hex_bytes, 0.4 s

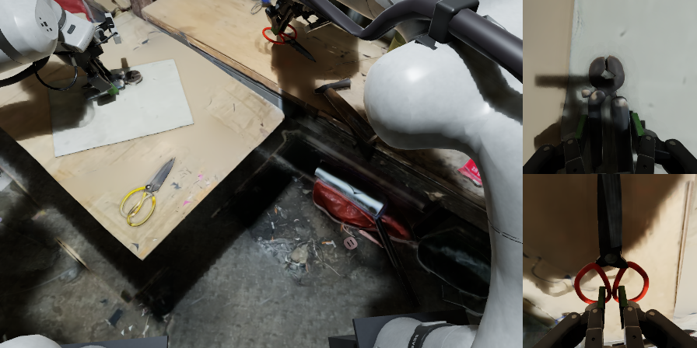R 85 587 721, -19 97 17, -79 -5 -61, 15. L -360 673 583, 24 96 12, 47 0 -89, 51. Camera 695, 6 90 43, 100 -6 0

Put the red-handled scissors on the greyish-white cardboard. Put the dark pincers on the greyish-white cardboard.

800800800800800800FFF7FE7FE8008028037FECF8
